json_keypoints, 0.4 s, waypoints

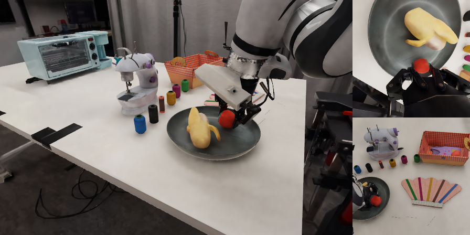R 452 14 39, 17 -27 -95, 81 -51 29, 49. Camera 390 518 320, 36 -80 -49, -92 -39 -3
{"arm": {"points": [431.5, 46.1, 152.5, 424.1, 31.4, 28.6, 480.3, -3.8, 48.9]}}

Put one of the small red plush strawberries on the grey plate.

{"arm": {"points": [451.0, 45.1, 148.6, 462.5, 18.2, 31.4, 485.6, 3.4, 40.6]}}
